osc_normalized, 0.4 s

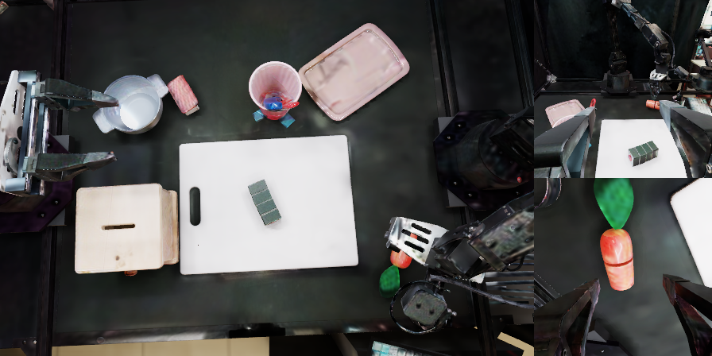R -164 -277 81, -3 3 -100, 47 89 1, 61. L 4 169 313, 1 -100 6, -100 -1 7, 61. Camera -134 -23 712, 17 0 -99, -5 -100 -1

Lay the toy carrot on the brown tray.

[-0.028, -0.042, -0.044, -0.069, -0.069, 0.081, -1.00, 0.000, 0.000, 0.000, 0.000, 0.000, 0.000, -0.98]
